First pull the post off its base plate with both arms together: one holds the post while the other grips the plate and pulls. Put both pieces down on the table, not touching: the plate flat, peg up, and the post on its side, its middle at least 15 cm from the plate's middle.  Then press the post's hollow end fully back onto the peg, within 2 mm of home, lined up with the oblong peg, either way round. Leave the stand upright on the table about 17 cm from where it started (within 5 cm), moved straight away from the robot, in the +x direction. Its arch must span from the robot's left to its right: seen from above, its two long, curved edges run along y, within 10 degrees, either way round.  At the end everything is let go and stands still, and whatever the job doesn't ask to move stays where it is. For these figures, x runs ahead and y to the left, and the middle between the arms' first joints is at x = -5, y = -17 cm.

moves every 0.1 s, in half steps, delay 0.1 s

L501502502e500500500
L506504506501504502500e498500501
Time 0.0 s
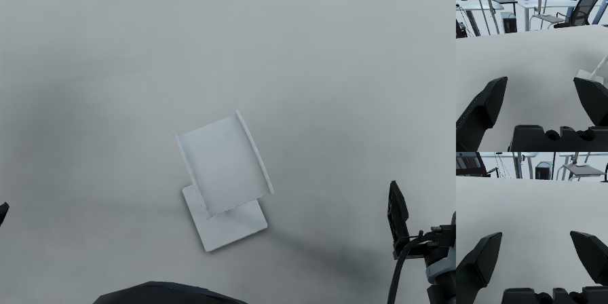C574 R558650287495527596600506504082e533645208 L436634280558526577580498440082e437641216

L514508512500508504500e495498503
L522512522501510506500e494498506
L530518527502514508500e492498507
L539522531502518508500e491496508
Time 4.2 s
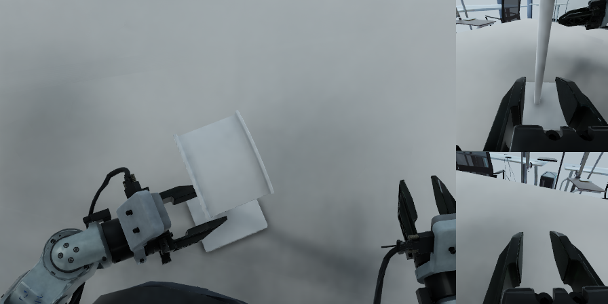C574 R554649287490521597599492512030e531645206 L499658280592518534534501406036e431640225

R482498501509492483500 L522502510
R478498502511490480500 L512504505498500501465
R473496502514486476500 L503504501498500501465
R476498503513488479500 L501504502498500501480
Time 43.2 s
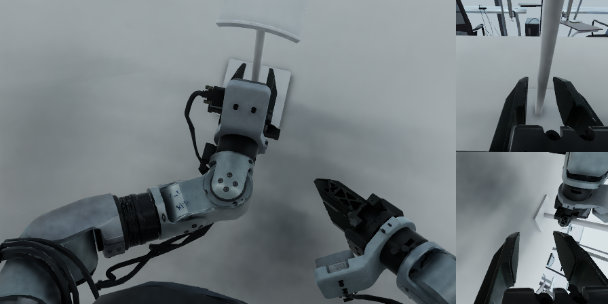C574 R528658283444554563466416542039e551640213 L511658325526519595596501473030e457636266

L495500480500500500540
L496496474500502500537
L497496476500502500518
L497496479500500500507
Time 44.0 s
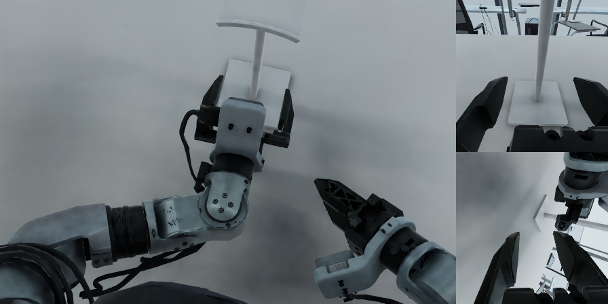C574 R528658283444554563466416542039e551640213 L510657319526519595596501473081e454637264

L496490486
L497480483
L498474480
L497478483
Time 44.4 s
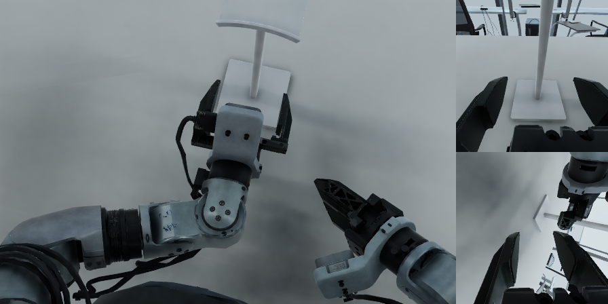C574 R528658283444554563466416542039e551640213 L509655316526519595596501473081e453637264

L499486491
L501494497
hold
hold
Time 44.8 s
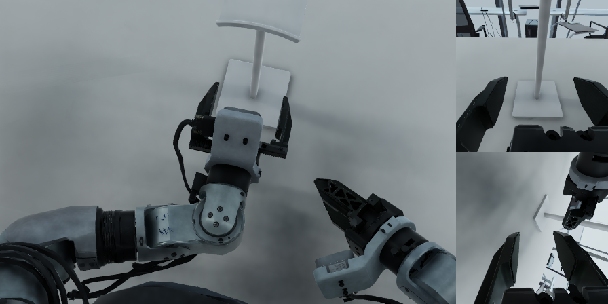C574 R528658283444554563466416542039e551640213 L509653315526519595596501473081e452636265

hold
hold
hold
hold
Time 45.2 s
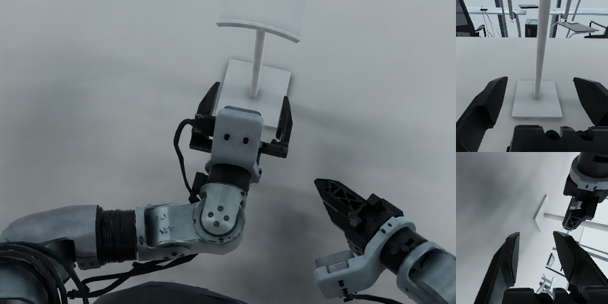C574 R528658283444554563466416542039e551640213 L509653315526519595596501473081e452636265

hold
hold
hold
hold
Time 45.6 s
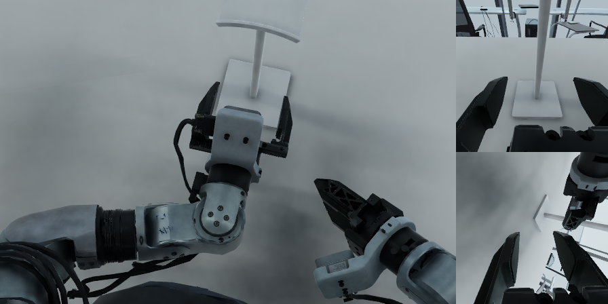C574 R528658283444554563466416542039e551640213 L509653315526519595596501473081e452636265

hold
hold
hold
hold
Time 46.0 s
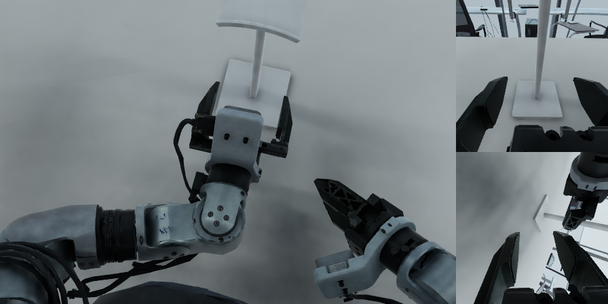C574 R528658283444554563466416542039e551640213 L509653315526519595596501473081e452636265

hold
hold
hold
hold
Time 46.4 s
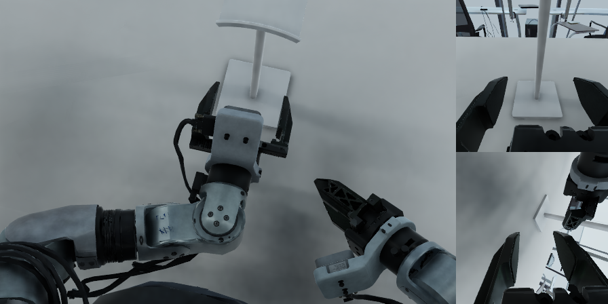C574 R528658283444554563466416542039e551640213 L509653315526519595596501473081e452636265

done
